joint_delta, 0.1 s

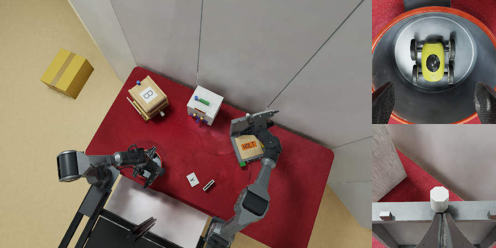R joints -3 116 -91 46 42 -74, 525 -233 180, 55 47 -69, 65 -76 0, 0. L joints -49 83 -41 0 51 49, 137 134 104, 0 0 -100, -99 17 0, 71. Camera 99 -110 1290, 24 13 -96, 42 -91 -1

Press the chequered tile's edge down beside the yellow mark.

R466487547523504435500 L500500500500500500501
